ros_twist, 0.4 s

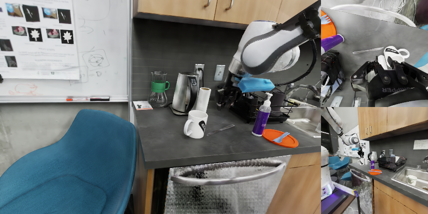R 501 -42 155, 24 -6 -97, 21 98 -1, 40. Camera 105 572 410, 75 -54 -38, -55 -83 8

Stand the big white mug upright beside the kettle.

twist: {linear: {x: 0.052, y: 0.053, z: -0.012}, angular: {x: 0.03, y: -0.02, z: -0.28}}
gripper: {position: 0.040}
